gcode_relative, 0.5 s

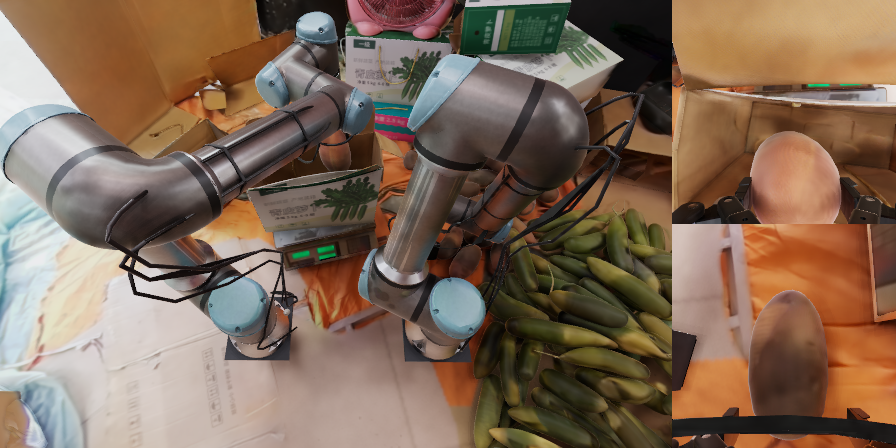R 253 -223 92, -37 12 -92, 91 24 -34, 87. L 443 38 403, -2 -7 -100, -22 97 -6, 73. Camera -198 5 1128, 47 3 -88, 1 -100 -2

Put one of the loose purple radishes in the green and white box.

T1 G91 G1 X0.0 Y0.0 Z0.0 A0.0 B-0.1 C0.0 S87.6
T2 G91 G1 X-7.2 Y15.0 Z-41.4 A6.9 B0.1 C-1.4 S32.5
